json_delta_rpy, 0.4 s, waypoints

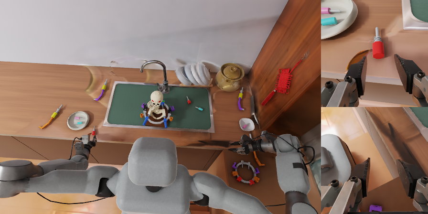R 276 -426 167, 21 59 -78, 89 -44 -9, 39. L 342 462 40, 79 14 -60, 16 -99 -1, 37. Camera -163 -35 1227, 55 3 -84, 6 -100 0

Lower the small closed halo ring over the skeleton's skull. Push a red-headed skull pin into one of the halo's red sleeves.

{"right": {"position": {"x": -98.5, "y": -128.9, "z": -50.0}, "rotation": {"roll": -2.2, "pitch": -2.5, "yaw": -5.6}, "grip": 0.40}, "left": {"position": {"x": -0.2, "y": -0.8, "z": 0.2}, "grip": 0.36}}
